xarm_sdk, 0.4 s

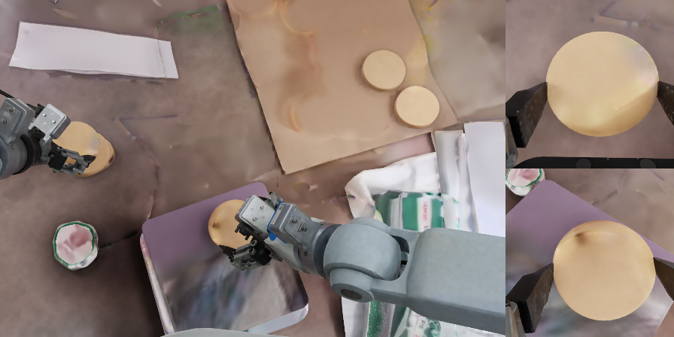R 318 75 161, 26 59 -77, 91 -41 -1, 83. L 453 386 78, 41 -23 -88, -49 -87 0, 86. Camera 99 24 1192, 29 3 -96, 10 -99 0
right.set_servo_cartesian([318.3, 75.4, 161.2, -179.6, -40.0, 65.7])
right.set_gripper_position(696)
left.set_servo_cartesian([453.1, 386.1, 78.3, 179.7, -27.8, -29.0])
left.set_gripper_position(720)

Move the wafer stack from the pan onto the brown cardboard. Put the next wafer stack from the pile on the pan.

right.set_servo_cartesian([380.4, 48.2, 155.5, -180.3, -39.9, 59.4])
right.set_gripper_position(570)
left.set_servo_cartesian([437.0, 361.1, 93.2, 179.8, -27.8, -29.0])
left.set_gripper_position(569)
